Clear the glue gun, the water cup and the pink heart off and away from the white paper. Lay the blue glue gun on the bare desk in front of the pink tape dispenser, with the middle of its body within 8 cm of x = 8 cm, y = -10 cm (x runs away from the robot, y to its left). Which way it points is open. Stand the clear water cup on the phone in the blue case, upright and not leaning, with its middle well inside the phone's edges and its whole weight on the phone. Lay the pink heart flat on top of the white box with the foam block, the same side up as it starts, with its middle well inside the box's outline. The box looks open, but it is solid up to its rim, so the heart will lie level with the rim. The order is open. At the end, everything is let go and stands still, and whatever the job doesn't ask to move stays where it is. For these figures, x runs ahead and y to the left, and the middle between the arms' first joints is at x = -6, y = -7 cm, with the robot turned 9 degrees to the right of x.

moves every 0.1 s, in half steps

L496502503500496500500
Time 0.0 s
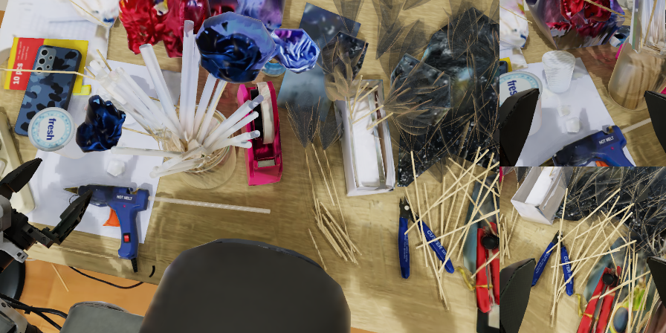C578 R585636246471559575594504533082e564618183 L435640277552528581585492448082e440645209

L493504506498492502500
L484510509498482502500
L478514513497476505500e507498486
L482512512499480504500e505494485
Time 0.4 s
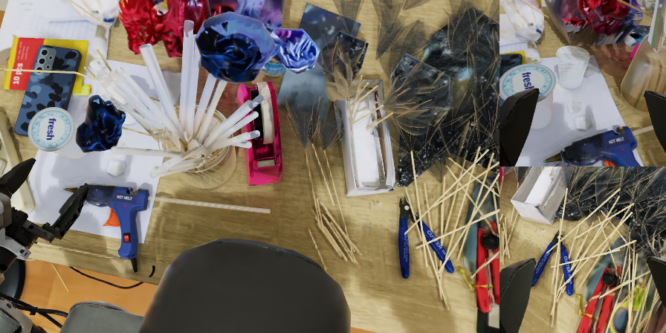C578 R585636246471559575594504533082e564618183 L432642279542531586591492459082e441646209

L486508511499484504500
L486506513501482504500
L484508513499480504500
L484510511499482504500
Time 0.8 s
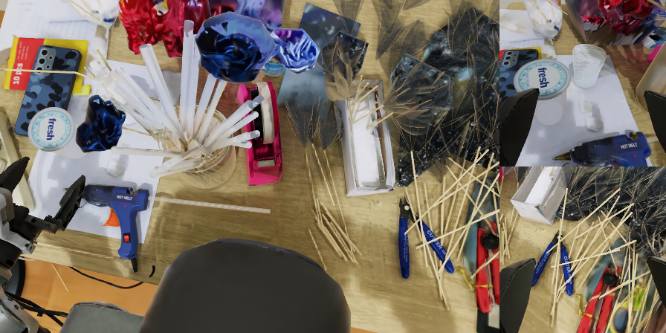C578 R585636246471559575594504533082e564618183 L429643281532531589595494469082e442646208

L485508509499484504500
L485508509499484504500
L487508509499486504500
L489508506499488504500
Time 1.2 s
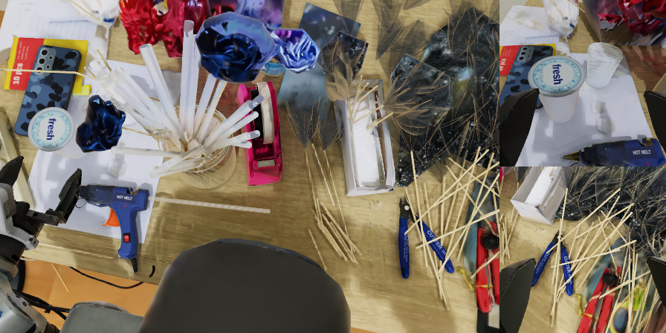C578 R585636246471559575594504533082e564618183 L426645283523533592597495478082e444647209

L491506506498488502500
L491504506498490502500
L491504506498490502500
L491506506498490502500
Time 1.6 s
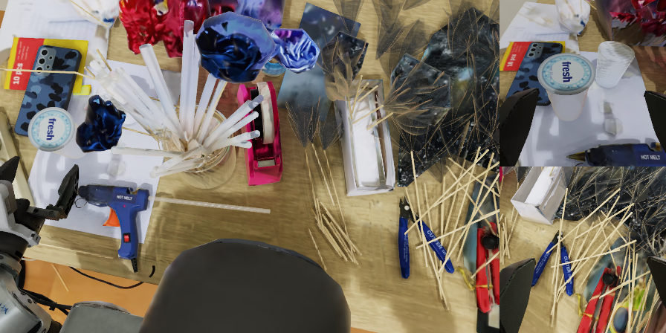C578 R585636246471559575594504533082e564618183 L424646284516534593599496484082e445648210

L493504506499490504500
L493504506499490504500e501498496
L493504506499490504500e499498494
L495504505498492502500
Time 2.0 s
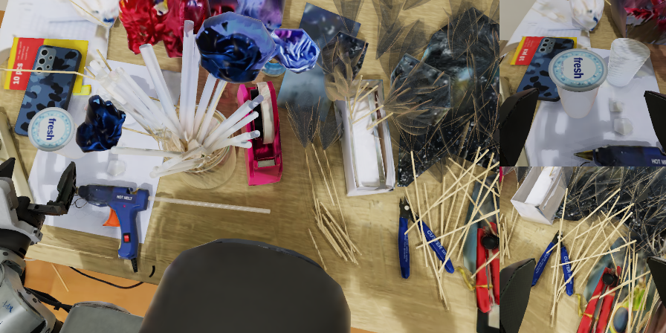C578 R585636246471559575594504533082e564618183 L422648284509536593600498491082e445648209

L497500507500494502500
L497502507500494502500
L495504505500492502500
L495502505500494502500
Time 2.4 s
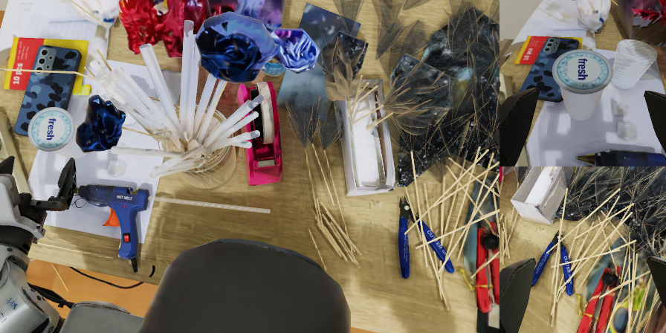C578 R585636246471559575594504533082e564618183 L421648285505535593600498496082e446649210

L496500503
hold
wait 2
L500508508
L501516516
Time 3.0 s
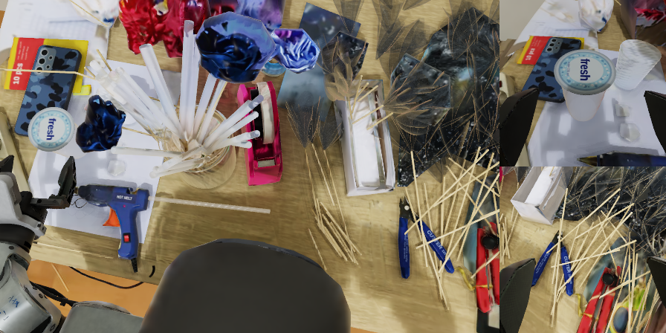C578 R585636246471559575594504533082e564618183 L421649286504535593600499496082e446649210

L499518515
L499520515500498500500
L500522518
L500526522
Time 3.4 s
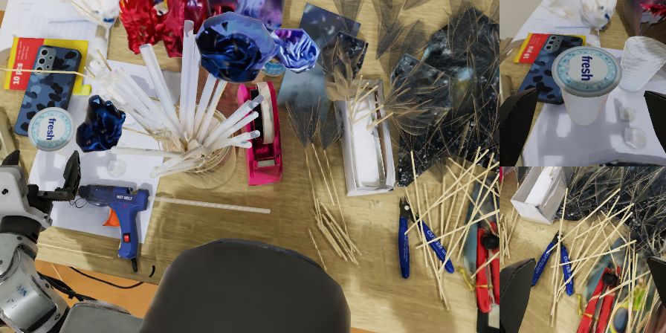C578 R585636246471559575594504533082e564618183 L421653289503535594600499497082e448650212

L500528520
L500528520
L500526520502498500500
L501518514
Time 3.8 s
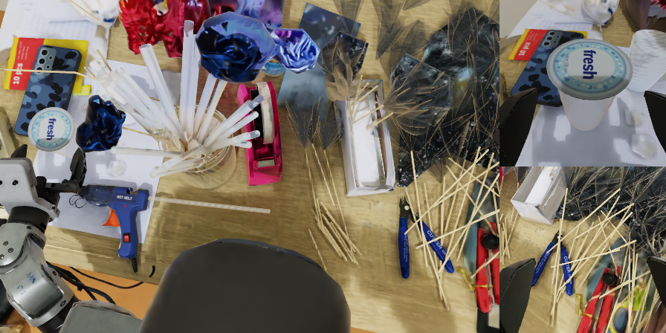C578 R585636246471559575594504533082e564618183 L421658293502535594600499498082e449651214

L501516516
L502518520
L501522524
L501522524
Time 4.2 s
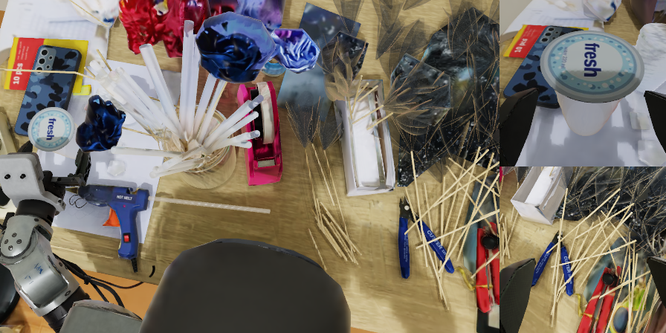C578 R585636246471559575594504533082e564618183 L421662296502535594600498499082e449651216

L501524524
L501514516
L500512518
L501510524
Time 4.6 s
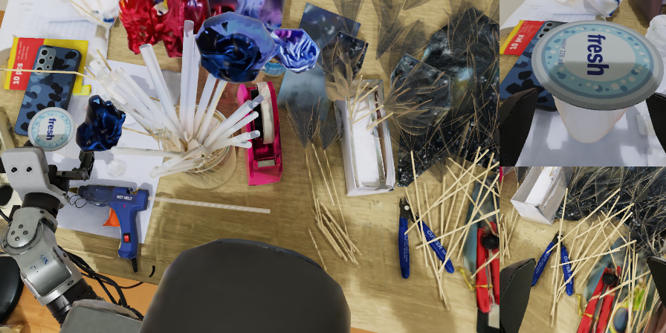C578 R585636246471559575594504533082e564618183 L420665299502535593600498499082e449652218

L501508524
L502506520
L502504518
L503502514
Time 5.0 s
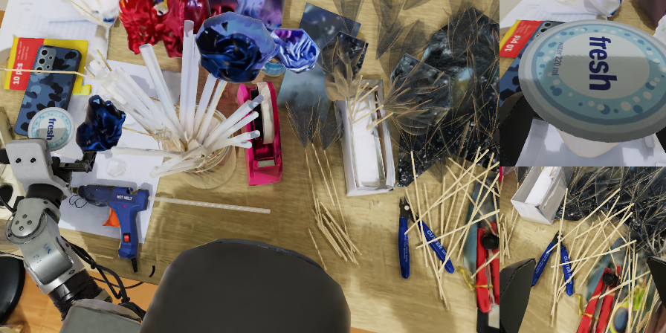C578 R585636246471559575594504533082e564618183 L420667302502536593600498499082e449652221

L504500509
L503498505502500502495
L503496505502500502495
L503496505502500502494
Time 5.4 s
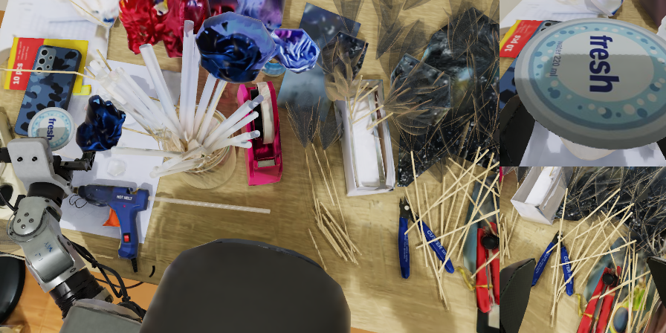C578 R585636246471559575594504533082e564618183 L420667302501536593600499499077e449652221

L503496505502502500494
L503496504502502500494
L503496504502502500494
L503494504502500502494
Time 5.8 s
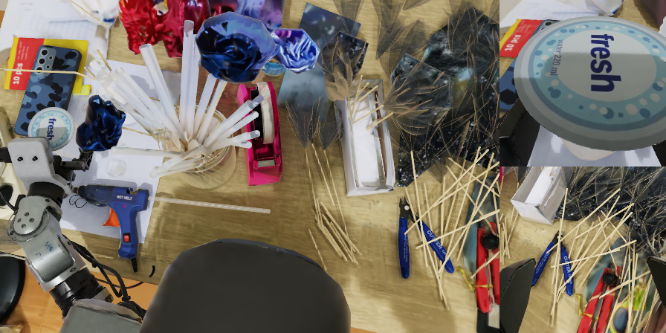C578 R585636246471559575594504533082e564618183 L420667302501536593600499499068e449652221

L503494504502500502494
L503494504502502500494
L503492504502502500494
L503492504502502500494
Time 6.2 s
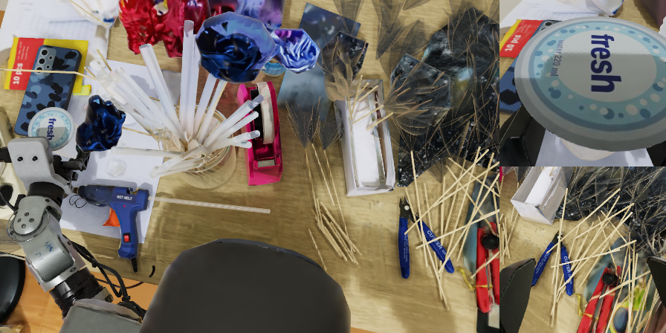C578 R585636246471559575594504533082e564618183 L420668302501536593600499499060e449652221

L503494504502500500494
L503494504502500502494
L503494504502500502494
L503494504504502501494
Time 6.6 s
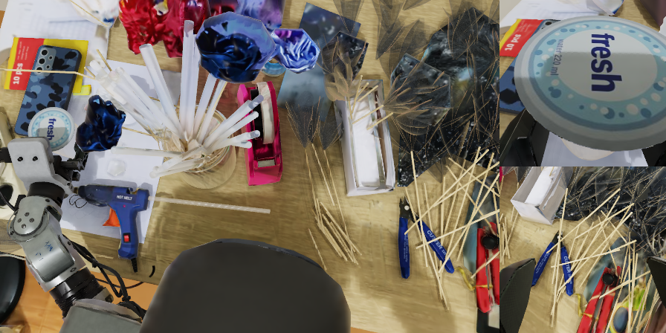C578 R585636246471559575594504533082e564618183 L420668302501536593600499499055e449652221

L505492503504502499494
L505494503502502500494
L503494504502500500495
L503494504502500500507
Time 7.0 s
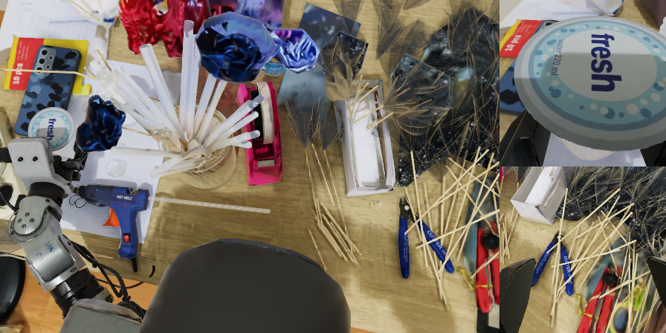C578 R585636246471559575594504533082e564618183 L420667302501536593600500499053e449652221

L503490504
L503484504
L503472504
L503460504
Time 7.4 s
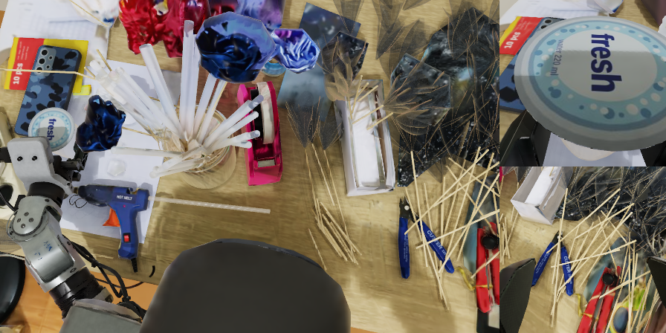C578 R585636246471559575594504533082e564618183 L420667302501537593600498500053e449652221

L501460506505502503500
L501458506507502503500
L501456506506502501500
L501456506506502501500
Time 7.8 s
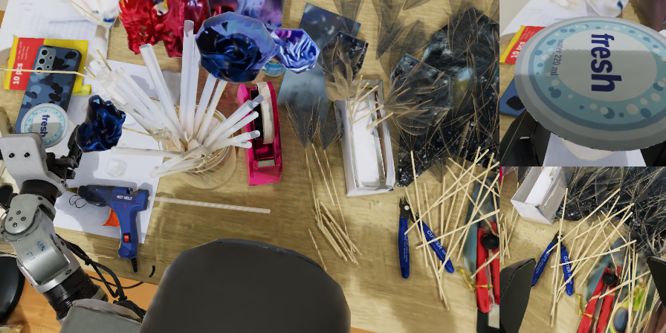C578 R585636246471559575594504533082e564618183 L420662302500537593600499500053e447652222

L504462507506502501500
L503470505
L504474507506502501500
L504478507507502503500
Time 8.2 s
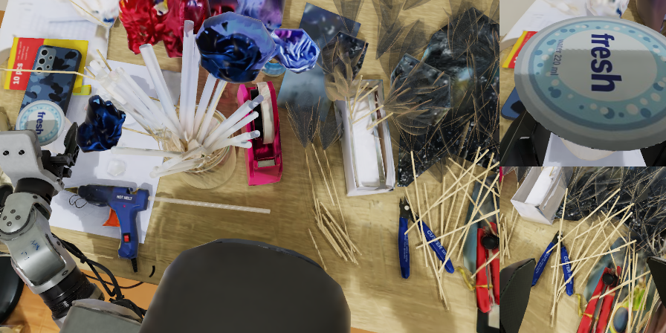C578 R585636246471559575594504533082e564618183 L420660302500538593600499500053e446652222

L504482507507502503500
L503482505507502503500
L503482505507502503500
L503482505507502503500
L503484505506502501500
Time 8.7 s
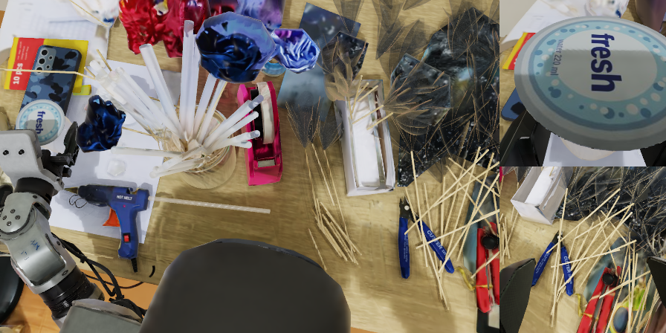C578 R585636246471559575594504533082e564618183 L420659302500537593600499500053e446652222

L503484505
L503484505
L503484505
L503484505
L503484505
L501488506
L501492504
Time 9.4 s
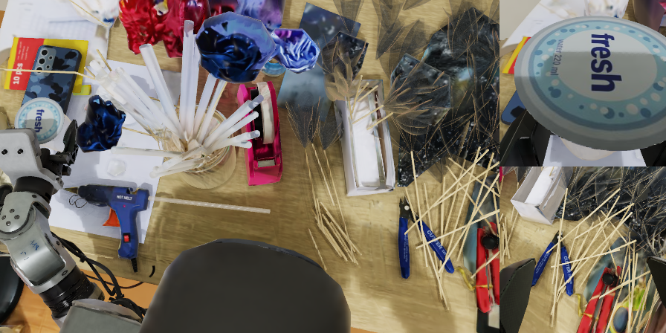C578 R585636246471559575594504533082e564618183 L420658302501536593600499500053e446652223

L500494502
L500496502
L500496502
L500496502
L500496502
L500496502
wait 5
L494498509500498500500
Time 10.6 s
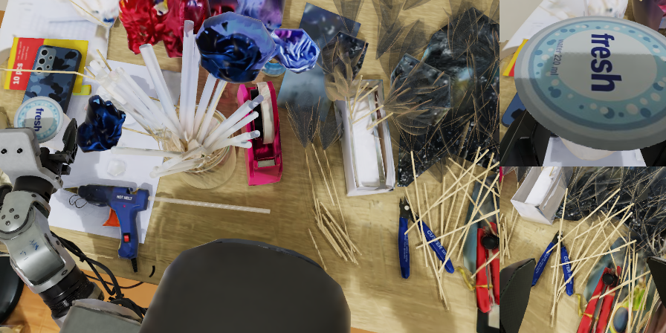C578 R585636246471559575594504533082e564618183 L420657303501534594600499499053e446652223

L489498518500494500500
L482502524498490500500
L480510522494488501500
L480508524494488501500
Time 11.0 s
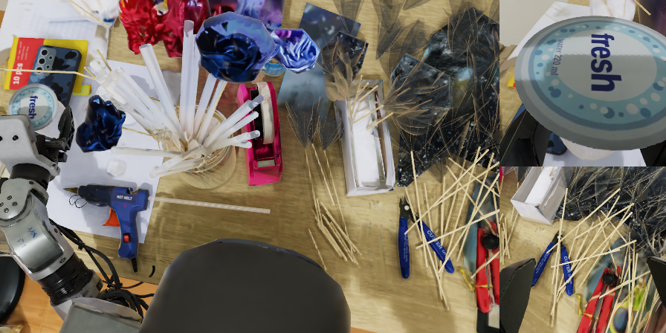C578 R585636246471559575594504533082e564618183 L418655308497533594600500503053e445652227

L481508526496488499500
L481508526496488499500
L480508524496490499500
L481508526496490501500
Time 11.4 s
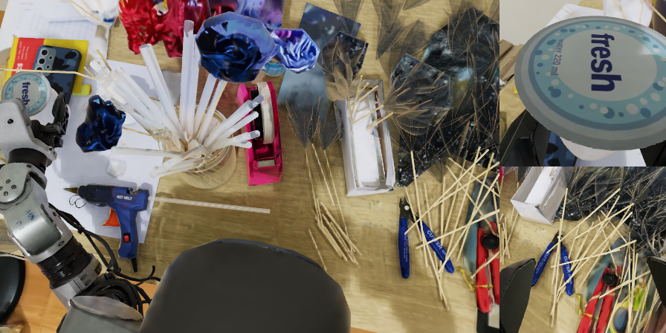C578 R585636246471559575594504533082e564618183 L415655312491533594600499510053e445651233

L481508526496490501500
L483506528496490501500
L481502528496488501500
L486504521496492501500
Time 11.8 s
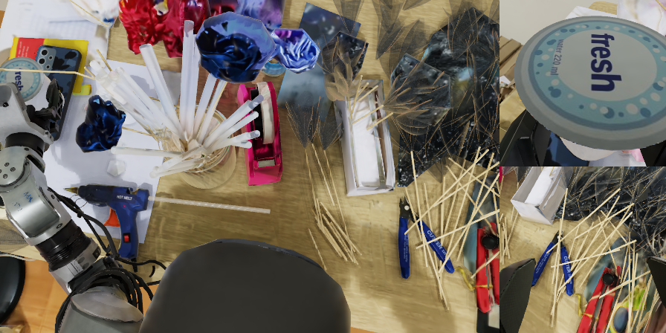C578 R585636246471559575594504533082e564618183 L411655317486534593599499516053e444650238

L486508519496492501500
L486508521496492501500
L485502527498490502500
L487502525498492502500
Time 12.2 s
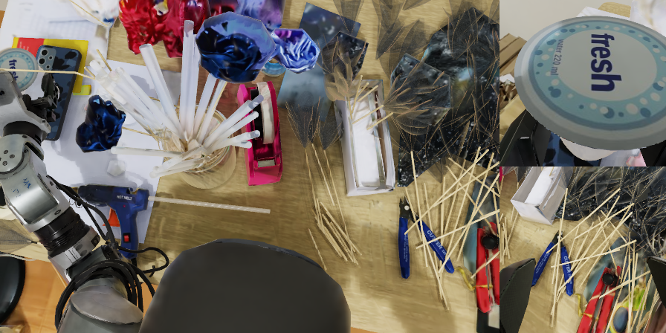C578 R585636246471559575594504533082e564618183 L409655321481535592598498521053e444649242

L488504523498492502500
L490502520498494502500
L495500515
L494504511
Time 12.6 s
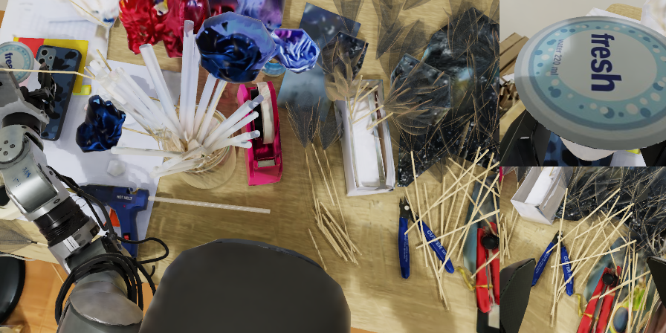C578 R585636246471559575594504533082e564618183 L407656323477535591597498525053e444648245

L496508513498498502500
L495508513
L496508513498496502500
L496508513
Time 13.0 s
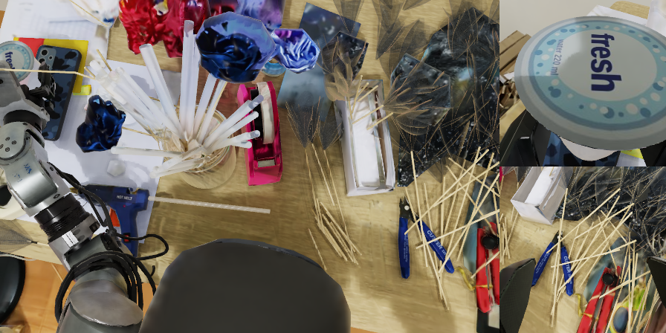C578 R585636246471559575594504533082e564618183 L405658325475535590596499527053e444648246

L500504510
L504506507
L503504505
L503508505
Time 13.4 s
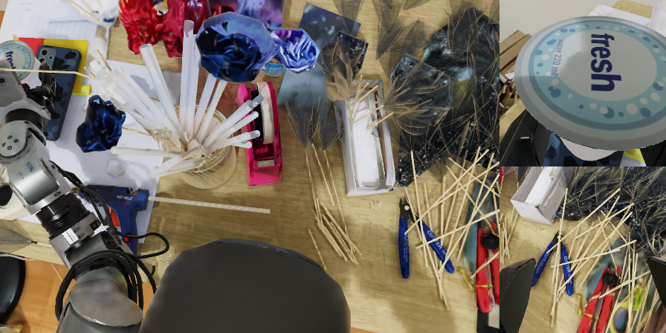C578 R585636246471559575594504533082e564618183 L405659325475535590596499527053e444647246

L503510505
L505512503
L505512503
L505512503
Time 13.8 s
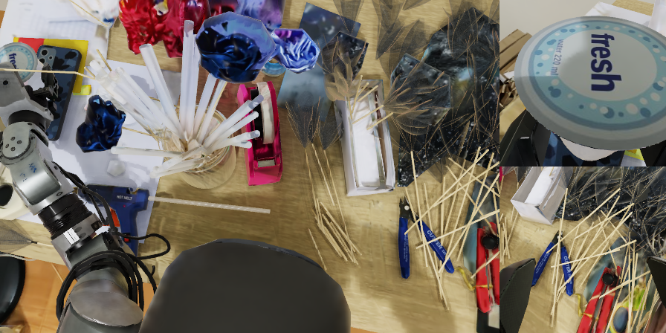C578 R585636246471559575594504533082e564618183 L405661326475535590596499527053e445648246

L503512504
L503512504
L503510504
L505508503
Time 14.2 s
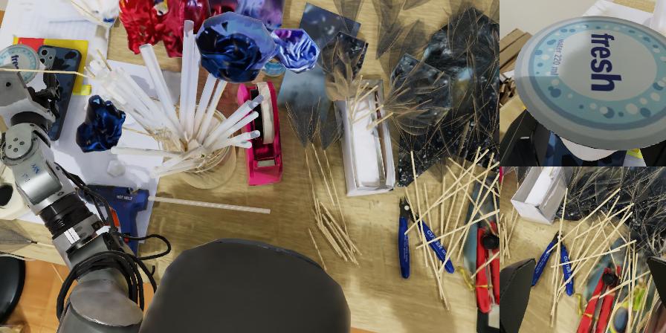C578 R585636246471559575594504533082e564618183 L405662326475535590596499527053e445648246

L505506503500500502529
L505502503500500502529
L504506501498500500516
L506512501
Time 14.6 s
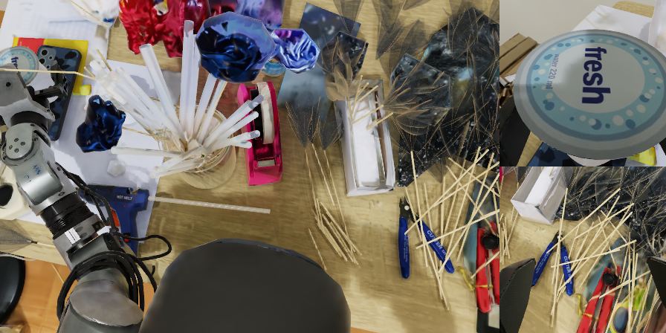C578 R585636246471559575594504533082e564618183 L405661326474533591596500527080e445648246

L506512501
L506512501
L506512501
L506512501
L506510501
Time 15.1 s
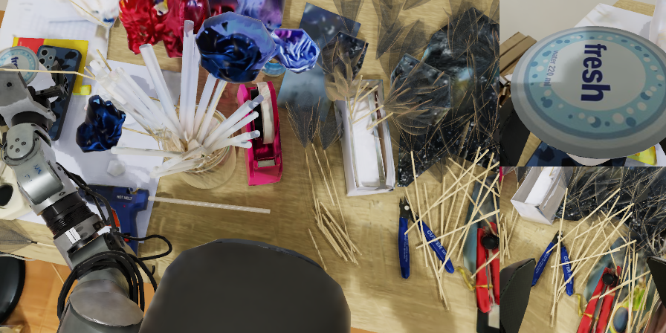C578 R585636246471559575594504533082e564618183 L405662326474534591596500528080e445648246

L504506499
L502504500
hold
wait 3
L504500491
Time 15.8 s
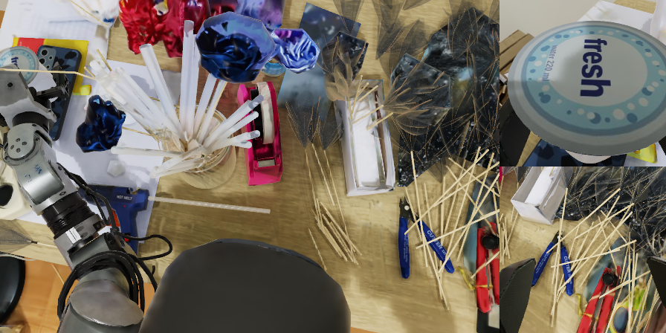C578 R585636246471559575594504533082e564618183 L405663326474535590596499528080e445648245

L507500482
L509496474
L509492472
L508492470
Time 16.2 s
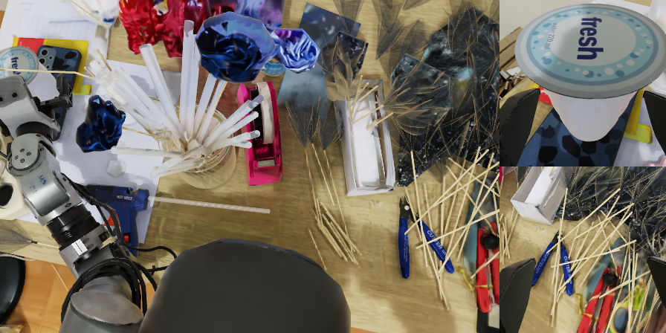C578 R585636246471559575594504533082e564618183 L407663321474536590596501528080e447650242

L508492468
L505492476
L505492476500502500500
L509494474500504500500
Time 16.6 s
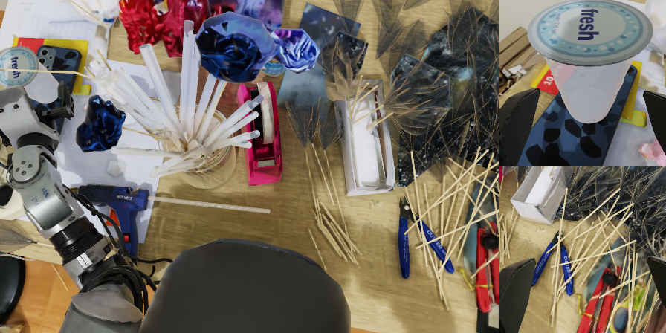C578 R585636246471559575594504533082e564618183 L408662317474536590596502527080e448651238

L510496467
L510494469502504498500
L506494480
L511498485498512498500
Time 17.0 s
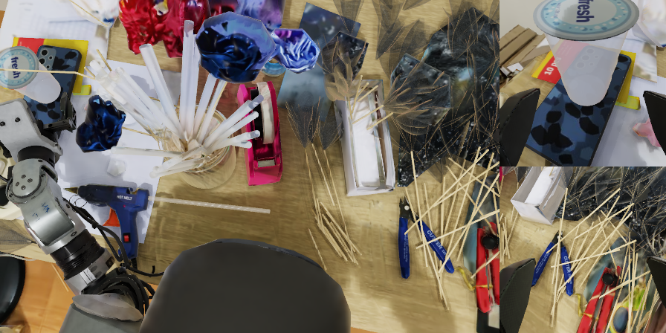C578 R585636246471559575594504533082e564618183 L410662313477536590597501524080e448652234

L515502485493522497500
L513502485493520497500
L518502490493524497500
L519504492491528498500
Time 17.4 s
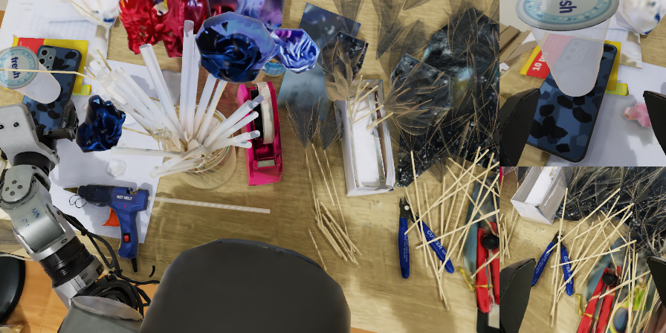C578 R585636246471559575594504533082e564618183 L413662311489540591599501511080e445651231

L517504493491526498500
L517510493491524498500
L517510493491524498500
L513506493492524500500
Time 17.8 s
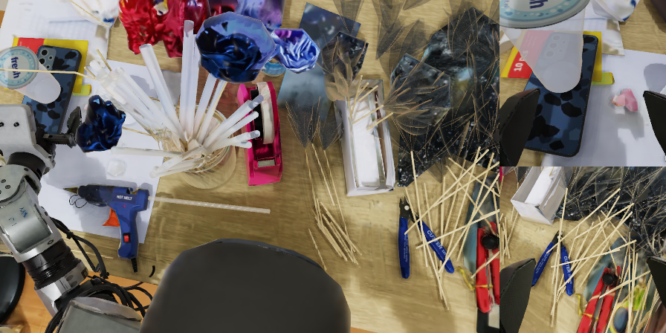C578 R585636246471559575594504533082e564618183 L416663310504545589600501495080e440649230

L511504494496518499500
L509506492496516499495
L509504492496516499495
L507504493494518499494
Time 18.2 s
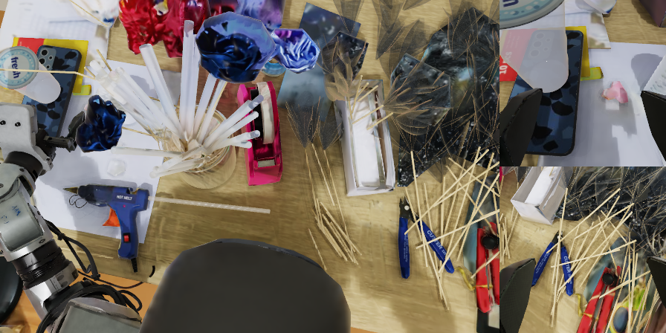C578 R585636246471559575594504533082e564618183 L418664309512547587599501486076e437648230

L509504492494518499495
L505504493494514499500
L505504493496514499494
L505504493494516499495
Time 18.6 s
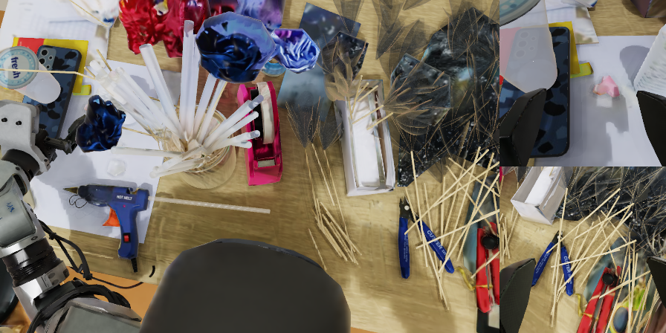C578 R585636246471559575594504533082e564618183 L420665309522551583597500474069e434646230

L507504493494518501500
L507502493494518501500
L503502493496510499500
L501502494498508498500
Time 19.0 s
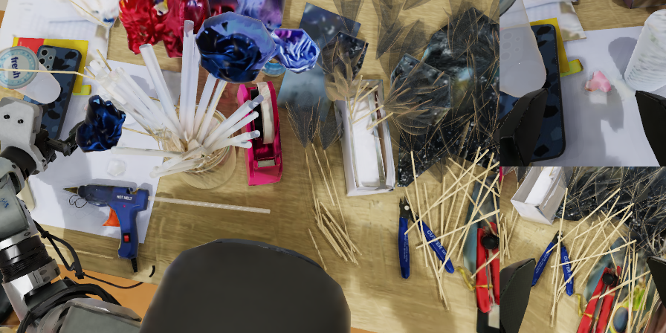C578 R585636246471559575594504533082e564618183 L422666308530553579594500465068e432644231

L503502493498510498500
L499500496498508500500
L495498497
L495498497
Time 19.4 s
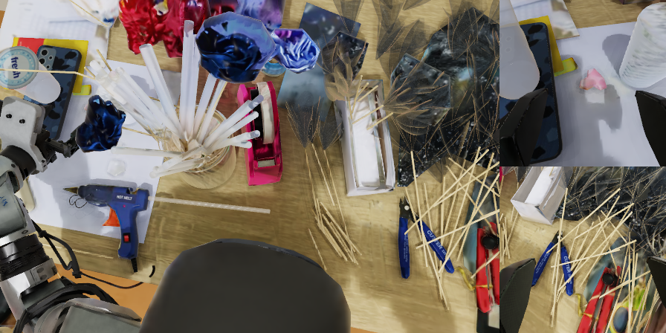C578 R585636246471559575594504533082e564618183 L423666308533555577592500461068e431643231

L493496497
L493496497
L493496497
L493496497
L493496497
L493498497
L496498499
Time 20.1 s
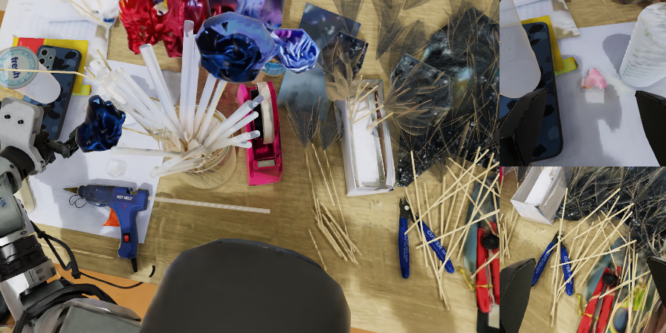C578 R585636246471559575594504533082e564618183 L423666308533555577592500461068e431643231

hold
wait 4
L501506504500500500495
L506514509498502500495
L511522514496506501495
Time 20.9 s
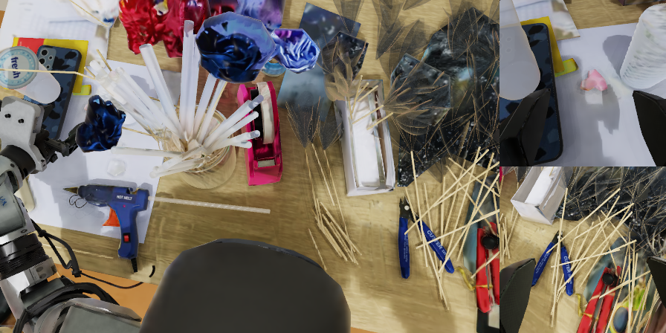C578 R585636246471559575594504533082e564618183 L423667308534554577592499460063e431643232

L513528516495508503495
L511530516495508505495
L513532516495508503495
L508524511496506503495
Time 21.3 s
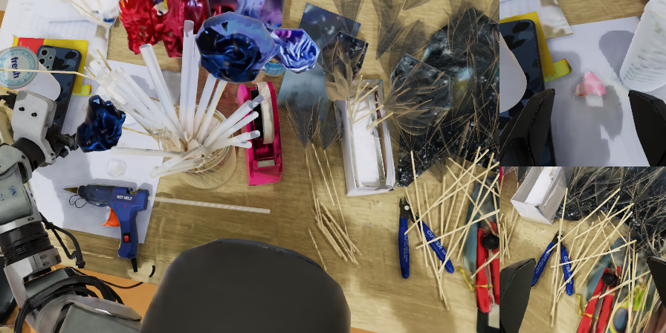C578 R585636246471559575594504533082e564618183 L426671311537556574590498456056e431643235

L508524511496504503495
L509524513497506505495
L513528516495506505495
L508524511495504503495
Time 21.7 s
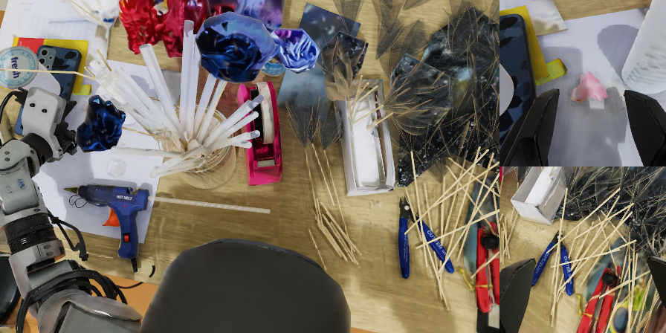C578 R585636246471559575594504533082e564618183 L427675313539557572589498454049e432643238

L508522509496502503495
L506520509498502502495
L506518509
L507516505
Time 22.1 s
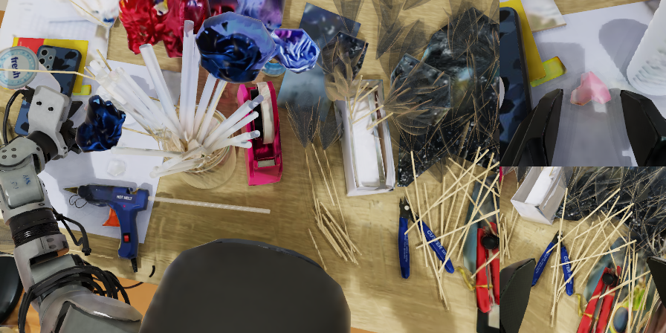C578 R585636246471559575594504533082e564618183 L428677315539558572588499453044e433643239

L505510503
L505508503
L505506503500502500495
L505504503500502500495
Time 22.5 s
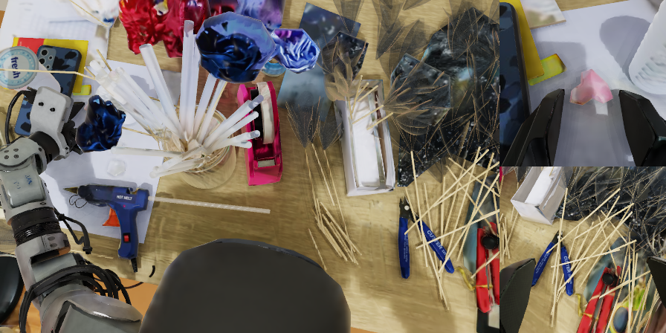C578 R585636246471559575594504533082e564618183 L428679315539558572588499453041e433643240

L504502501500502502495
L504502501498502502495
L504502501498502502495
L504502501498502500495
